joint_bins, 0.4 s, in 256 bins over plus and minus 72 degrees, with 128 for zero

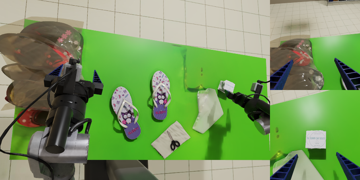R joints -27 -85 62 -80 -59 16 -40, 377 -568 86, 54 -18 -82, -31 -95 0, 95. L joints -8 10 8 -138 16 83 93, 441 228 274, 81 -12 -57, -15 -99 -1, 103. Camera 298 196 883, 12 -25 -96, -3 -97 25

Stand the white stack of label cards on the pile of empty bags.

122 136 133 140 119 127 119 236 128 128 128 128 128 128 128 255
